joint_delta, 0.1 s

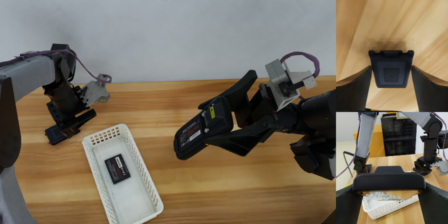R joints 33 70 29 64 -54 23, 190 -36 290, 3 97 23, 100 -1 -8, 75. L joints -6 114 78 -52 3 55, 350 313 28, 3 -6 -100, -87 -49 0, 59. Camera -64 74 723, 54 -7 -84, -7 -100 3

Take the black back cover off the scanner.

R500500500500500500459 L499513497505485494459
